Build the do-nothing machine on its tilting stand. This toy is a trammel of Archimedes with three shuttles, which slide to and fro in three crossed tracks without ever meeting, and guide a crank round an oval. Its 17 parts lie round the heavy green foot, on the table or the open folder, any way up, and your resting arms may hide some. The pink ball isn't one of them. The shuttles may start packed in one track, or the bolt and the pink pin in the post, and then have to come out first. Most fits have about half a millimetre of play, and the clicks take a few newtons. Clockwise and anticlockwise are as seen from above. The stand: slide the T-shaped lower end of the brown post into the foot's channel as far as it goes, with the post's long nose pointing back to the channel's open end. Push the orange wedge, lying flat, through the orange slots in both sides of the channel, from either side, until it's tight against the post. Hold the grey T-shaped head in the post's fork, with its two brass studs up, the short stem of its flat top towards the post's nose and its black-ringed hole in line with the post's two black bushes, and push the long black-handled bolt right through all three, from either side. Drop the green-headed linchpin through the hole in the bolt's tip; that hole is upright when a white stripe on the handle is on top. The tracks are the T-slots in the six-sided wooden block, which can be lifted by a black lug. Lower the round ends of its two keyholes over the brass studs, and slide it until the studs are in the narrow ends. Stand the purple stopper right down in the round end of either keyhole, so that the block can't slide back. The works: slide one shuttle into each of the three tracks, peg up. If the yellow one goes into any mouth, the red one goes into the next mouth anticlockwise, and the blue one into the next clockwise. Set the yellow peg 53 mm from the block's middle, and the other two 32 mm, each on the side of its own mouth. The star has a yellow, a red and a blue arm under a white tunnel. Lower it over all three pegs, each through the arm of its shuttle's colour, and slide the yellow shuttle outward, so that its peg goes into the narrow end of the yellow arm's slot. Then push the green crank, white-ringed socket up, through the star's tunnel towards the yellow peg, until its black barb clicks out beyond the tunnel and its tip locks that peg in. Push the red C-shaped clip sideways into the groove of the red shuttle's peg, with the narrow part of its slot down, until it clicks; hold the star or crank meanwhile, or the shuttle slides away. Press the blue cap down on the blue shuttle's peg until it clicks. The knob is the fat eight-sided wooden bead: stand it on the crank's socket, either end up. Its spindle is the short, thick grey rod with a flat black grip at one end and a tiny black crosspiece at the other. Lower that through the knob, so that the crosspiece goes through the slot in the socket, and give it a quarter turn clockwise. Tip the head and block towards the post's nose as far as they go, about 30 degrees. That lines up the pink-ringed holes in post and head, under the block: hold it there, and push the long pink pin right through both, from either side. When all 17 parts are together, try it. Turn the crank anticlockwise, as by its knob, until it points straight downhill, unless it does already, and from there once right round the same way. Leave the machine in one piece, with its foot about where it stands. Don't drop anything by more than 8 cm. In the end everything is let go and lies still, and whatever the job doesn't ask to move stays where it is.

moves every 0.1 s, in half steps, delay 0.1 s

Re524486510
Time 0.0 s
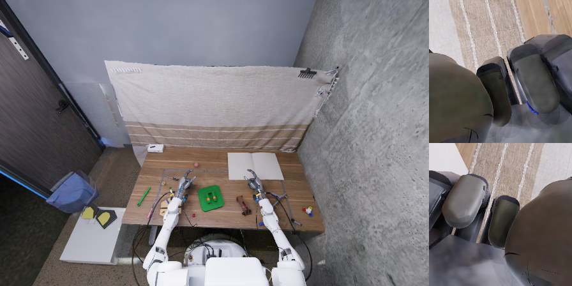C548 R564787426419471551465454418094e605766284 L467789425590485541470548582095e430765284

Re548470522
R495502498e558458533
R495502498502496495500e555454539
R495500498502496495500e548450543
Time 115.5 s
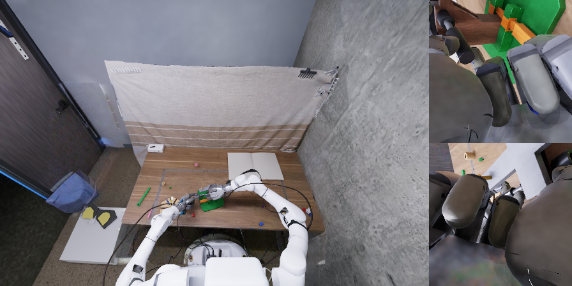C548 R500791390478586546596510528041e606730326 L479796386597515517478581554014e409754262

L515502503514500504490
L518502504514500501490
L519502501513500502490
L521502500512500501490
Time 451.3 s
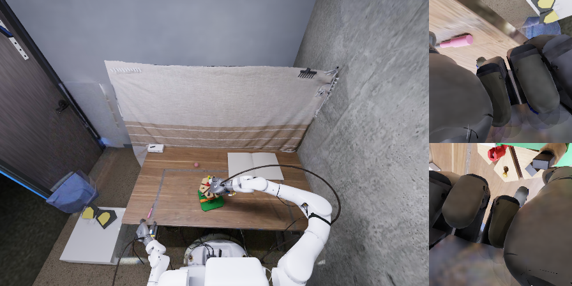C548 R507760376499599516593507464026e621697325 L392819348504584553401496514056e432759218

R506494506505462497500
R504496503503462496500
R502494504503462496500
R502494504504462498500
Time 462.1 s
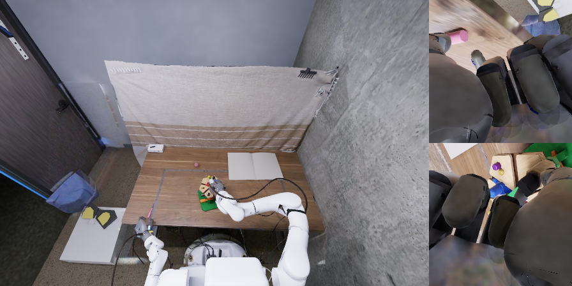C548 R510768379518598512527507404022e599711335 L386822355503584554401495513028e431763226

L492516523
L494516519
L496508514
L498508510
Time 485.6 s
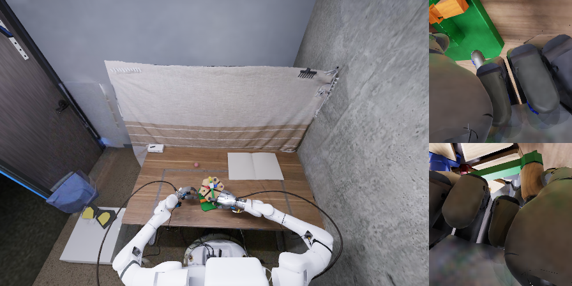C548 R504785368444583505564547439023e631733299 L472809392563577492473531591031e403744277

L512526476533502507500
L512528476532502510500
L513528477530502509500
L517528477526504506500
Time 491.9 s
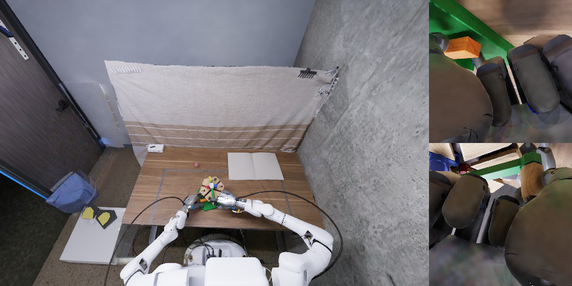C548 R504785368444583505564547439023e631733299 L482822389556581518474496596032e410754269

hold
L486484496
L474466494
L453454493502500504506
L443454494503500505506
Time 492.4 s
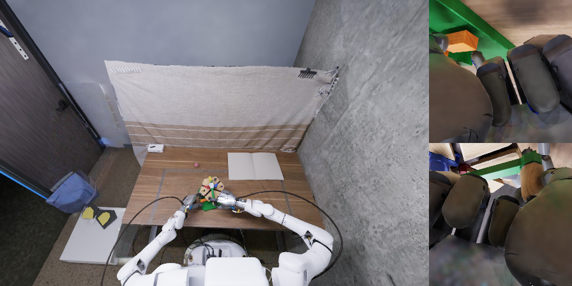C548 R504785368444583505564547439023e631733299 L478818387556581518474497596034e406750268

L433460493502500508500
L430466492501500511500
L434470492501500511500
L435470494501500511500
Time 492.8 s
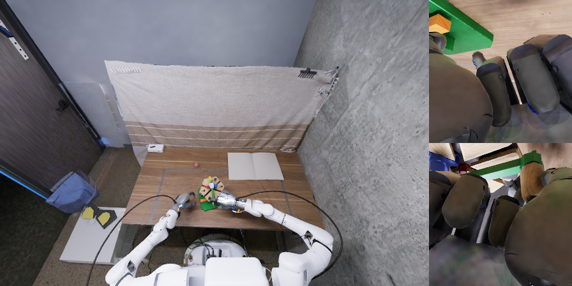C548 R504785368444583505564547439023e631733299 L465811386551584518474495596037e399740265

L433470493501500511500
L428468493501500511500
L455480497502502508500
L455480497502502508500e493478483
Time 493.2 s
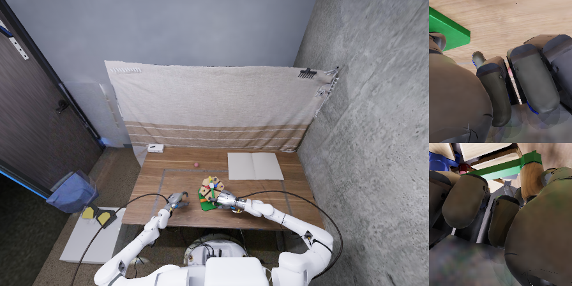C548 R504785368444583505564547439023e631733299 L453806384546587518474493596037e394729263

L443476494500500509500e492472477
L425470495501498511500
L452482496501500506500
L452484496502500508500
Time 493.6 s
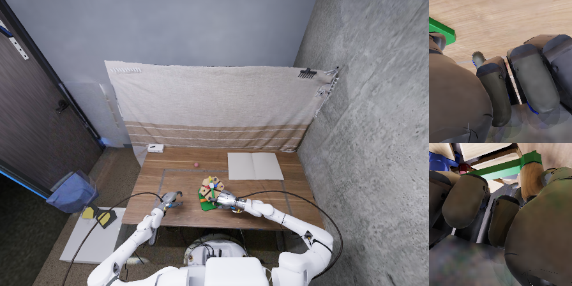C548 R504785368444583505564547439023e631733299 L443802383542589518475492597037e393723260

L447480494500500509500e501498468
L441476495500500509500e504518457
L452476499502496504500
L458480502
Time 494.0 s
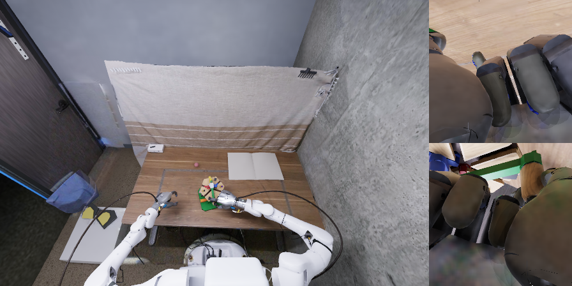C548 R504785368444583505564547439023e631733299 L434799381537591518475491597037e393723255

L468484499502500504500e507522476
L470490498500500504500e509528475
L477486503
L480484506504498503500
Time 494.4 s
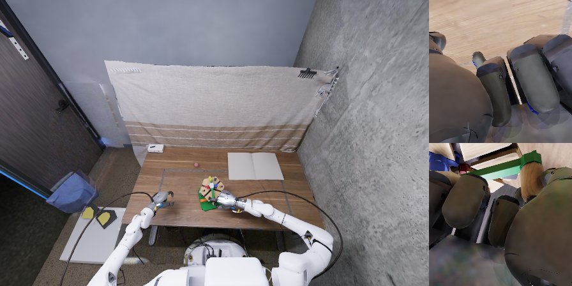C548 R504785368444583505564547439023e631733299 L429797381535592517476491597037e393725252

L483488502
L483494498
L481494499502500504500e505516488
L484494500e508518489
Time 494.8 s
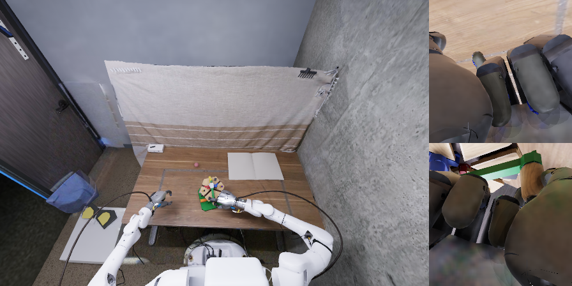C548 R504785368444583505564547439023e631733299 L426796380533593518476490597037e394726251

L491492505
L496492505
L496496502
L496498502
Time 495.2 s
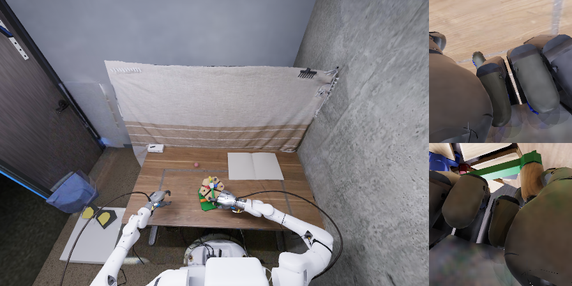C548 R504785368444583505564547439023e632733299 L425795381533592519476489596037e394727249

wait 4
R510496502497502499490
R518494504
R538494512
R552492517
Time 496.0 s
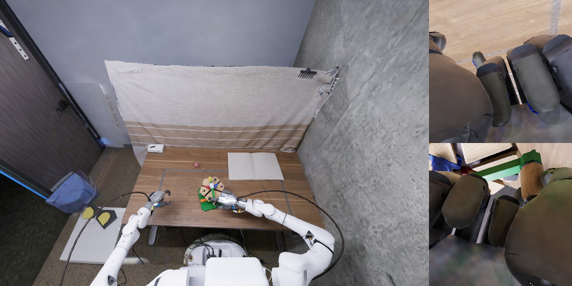C548 R507784368444583504564546438023e633731298 L425795381533592519476489596037e394727249

R567494528
R572494534
R556496529
R556492533
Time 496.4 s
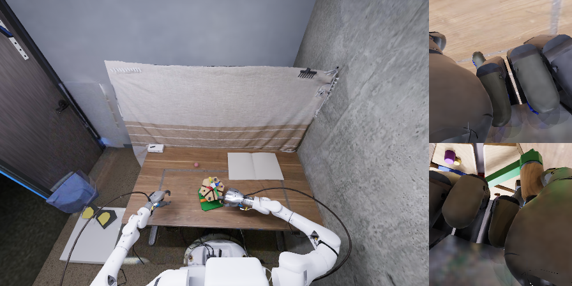C548 R519784373445583504563545438023e636727296 L425795381533592519476489596037e394727249

R560488536
R550490534
R548486538e498500501
R551482541e497502506
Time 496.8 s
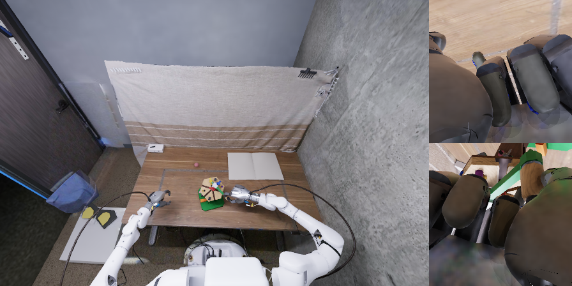C548 R528782378445583504564545438023e637724296 L425795381533592519476489596037e394727249

R537488535
R530486534
R531480540
R537472557
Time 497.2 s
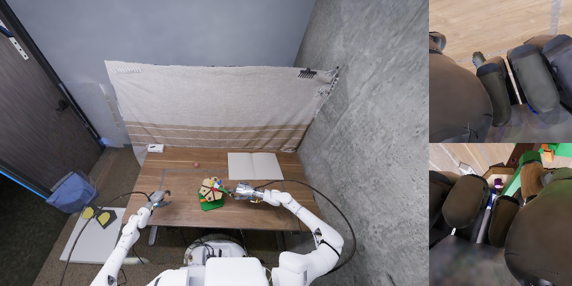C548 R536780384445583504564545437023e636724298 L425795381533592519476489596037e394727249

R532470560
R519468558
R509466556
R499468553
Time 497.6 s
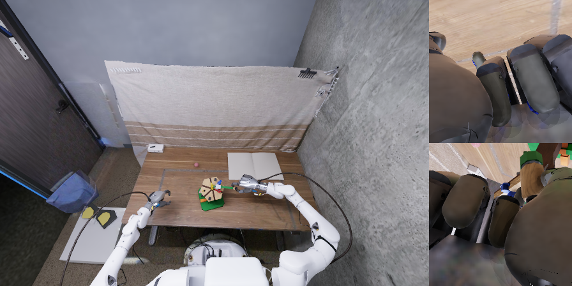C548 R541775394445583504564545437023e633724304 L425795381533592519476489596037e394727249

R491468552e468508542
R479468550e465508541
R471466547
R460466540
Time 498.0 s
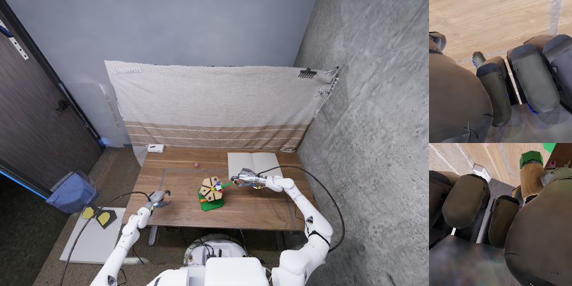C548 R539770403445584505563545437023e628724311 L425795381533592519476489596037e394727249

R454468536
R444470532
R438472528
R430474521
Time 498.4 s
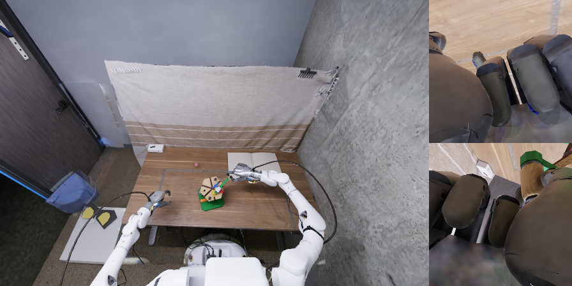C548 R529766409445584505563545437023e622724317 L425795381533592519476489596037e394727249

R424476515
R421480508
R418480503
R444486501
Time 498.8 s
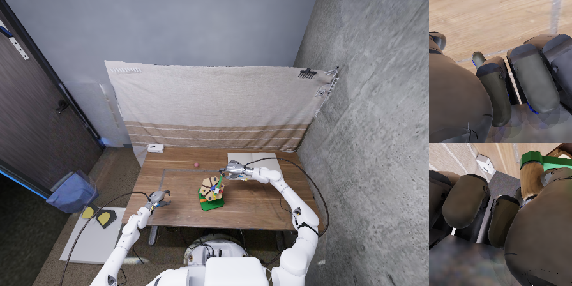C548 R515763412445584505563545437023e617726321 L425795381533592519476489596037e394727249

R444488496e473516512
R435490496e468520512
R439488492
R439490487
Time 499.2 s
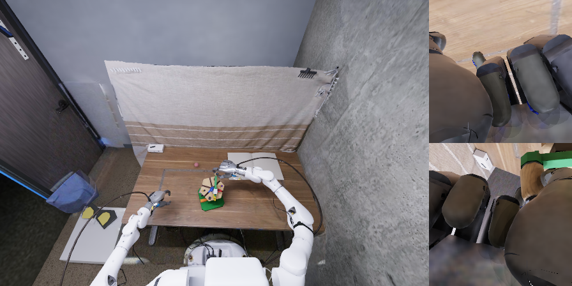C548 R504761410445584505564545438023e612728323 L425795381533592519476489596037e394727249

R433494488
R438494485
R437496479
R434500478
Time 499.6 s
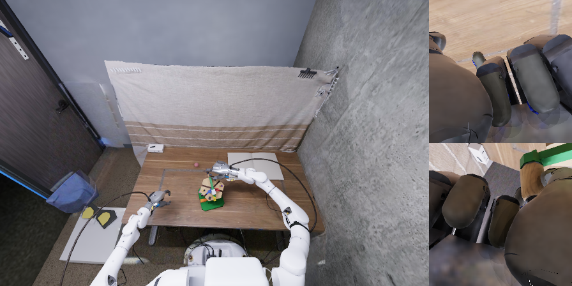C548 R494761409445584505563545437023e608731324 L425795381533592519476489596037e394727249

R440498477
R440500473
R438504472
R446502472
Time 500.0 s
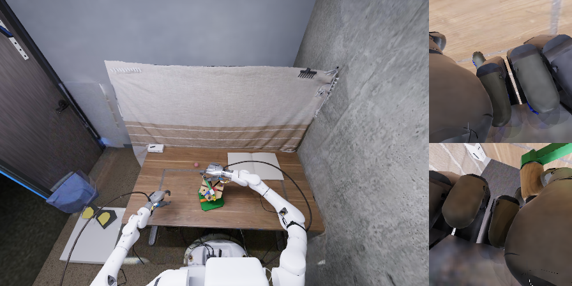C548 R483762404446584506563545437023e604734325 L425795381533592519476489596037e394727249

R445506466e473528496
R443510465e471532493
R453504466
R455506463
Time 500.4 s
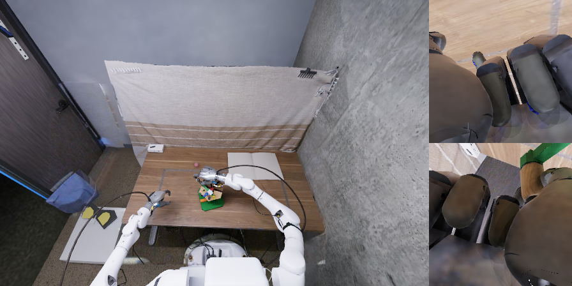C548 R474763398445584505564545438023e600738324 L425795381533592519476489596037e394727249

R454512461
R448516444
R453520441
R465522444
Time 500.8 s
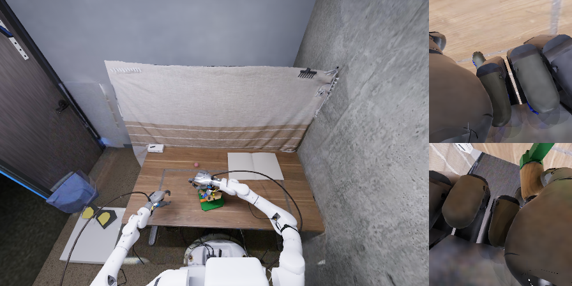C548 R466767391445584506563546437023e598742322 L425795381533592519476489596037e394727249

R472524443
R483526443
R492528443
R506530447
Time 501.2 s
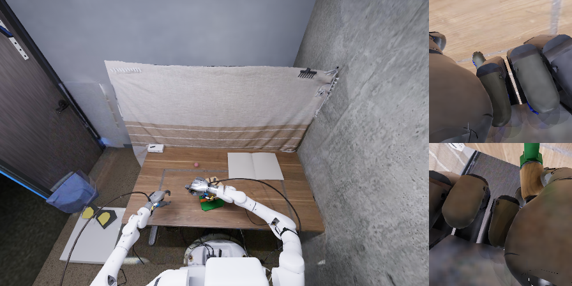C548 R463771381445583506563546438023e598747317 L425795381533592519476489596037e394727249

R515532451
R527532456e527524461
R535532459e532522458
R545530465
